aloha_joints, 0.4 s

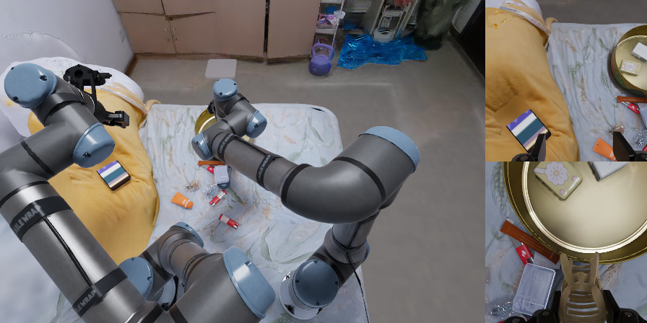R joints -48 -101 -103 -62 85 14, 521 2 192, 11 -2 -99, 45 -89 7, 42. L joints -44 -53 -110 -85 71 40, 372 323 467, 48 3 -88, 4 -100 -1, 65. Camera -133 -48 1048, 55 0 -83, 1 -100 0
[-0.766, -0.930, -1.917, -1.482, 1.244, 0.700, 0.74, -0.845, -1.762, -1.806, -1.074, 1.481, 0.245, 0.48]

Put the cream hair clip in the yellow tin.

[-0.766, -0.930, -1.917, -1.482, 1.244, 0.700, 0.74, -0.850, -1.823, -1.751, -1.030, 1.456, 0.431, 0.03]
